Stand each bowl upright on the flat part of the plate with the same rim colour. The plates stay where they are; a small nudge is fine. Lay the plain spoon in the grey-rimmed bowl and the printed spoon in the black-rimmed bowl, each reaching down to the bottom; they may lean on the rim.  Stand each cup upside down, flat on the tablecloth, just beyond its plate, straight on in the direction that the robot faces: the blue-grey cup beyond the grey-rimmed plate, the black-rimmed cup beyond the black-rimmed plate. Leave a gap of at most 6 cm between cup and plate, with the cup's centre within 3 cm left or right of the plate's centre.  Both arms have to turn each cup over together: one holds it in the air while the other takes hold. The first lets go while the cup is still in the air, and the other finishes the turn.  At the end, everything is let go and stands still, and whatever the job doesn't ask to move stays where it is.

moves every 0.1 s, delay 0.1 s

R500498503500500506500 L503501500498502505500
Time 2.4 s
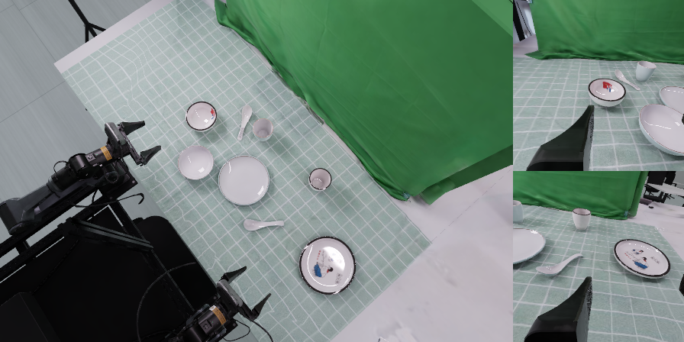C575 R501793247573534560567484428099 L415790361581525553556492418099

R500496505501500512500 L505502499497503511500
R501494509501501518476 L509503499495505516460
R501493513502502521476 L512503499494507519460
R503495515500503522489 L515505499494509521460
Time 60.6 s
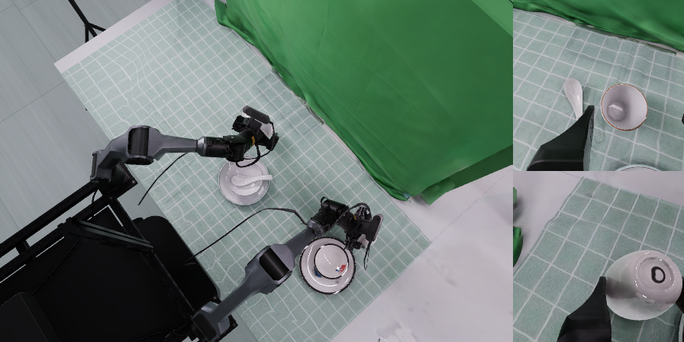C575 R591818283559577477461502408069 L504798370534575556586500448099

R500501503497497499490 L501522505498497501500
R499503503497497499490 L500519505
R498503502497497500490 L501513504
R498503502497497500490 L501509503
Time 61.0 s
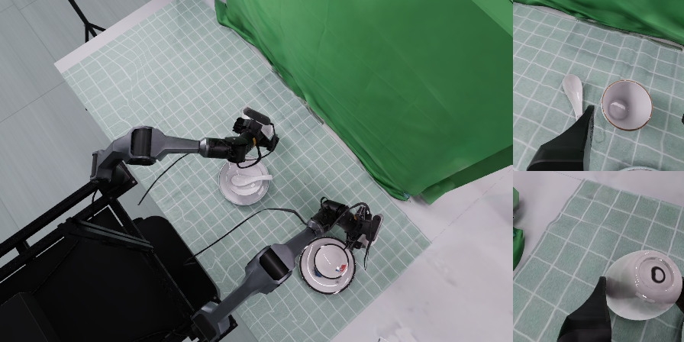C575 R592818283560576477461503408069 L504802370532576556586500450099

R497503502497497500490 L501508503
R497503503497497500490 L501508503
R496503503497497501490 L501508503
R496503502497498501490 L501508503
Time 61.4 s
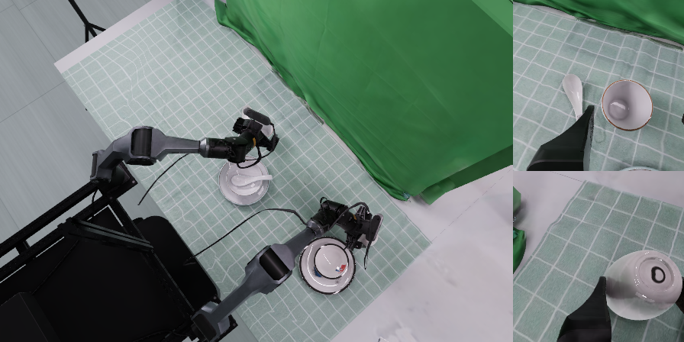C575 R592819283561576477462503408069 L504802370532576556586501450099

R496503502497498501490 L501506503
R496503502497497501490 L500504502
R496503502497497501490 L500502501
R496503502497497501490
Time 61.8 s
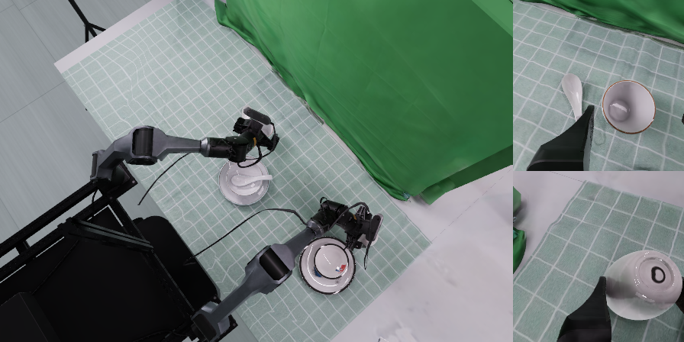C575 R592819283561576477462503408069 L505804371532576556587500450098

R496503503497498501490
R496503503497498501490
R496503502497498501490
R496503502497498501490
R496502502497498501530 L500511503
R496502502497498501530 L501520507
R493494503497498501524 L503527510
R491480504497498500505 L504529511
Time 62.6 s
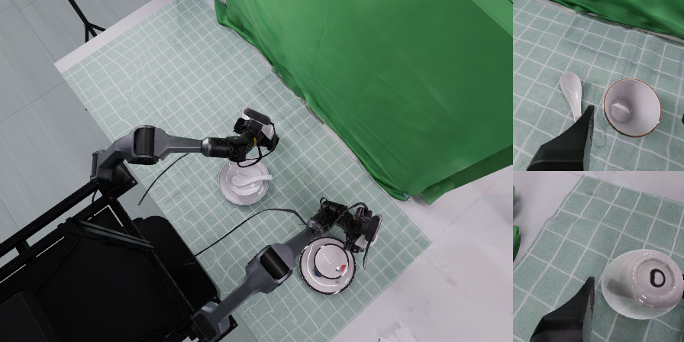C575 R592821283560576477461502408096 L505808372532577556587499451099

R489468505497498500500 L505525510
R487459506498497499500 L505521508
R486452505498497499500 L503512505501500499460
R485449505498497499500 L502505503501500499460
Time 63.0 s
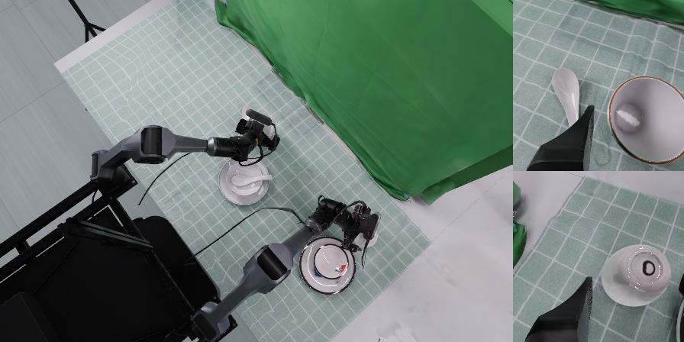C575 R589816284560577477462502408098 L506817375532577555587500451091

R480450506498496502500 L501500502501500500460
R477451509500494504500 L501499501501501500460
R473453514503490508500 L501499501501501500460
R469456516505486511500 L501499501501501500460
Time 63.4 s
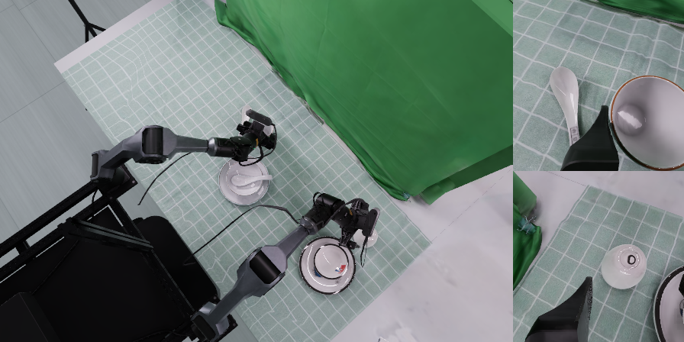C575 R584805286557580480464502407098 L506817375532577556587499451070

R467460518506483513500 L501491501
R466464518506480513500 L500481501
R467468518507479512500 L500470501
R468470517507478511500 L501459501
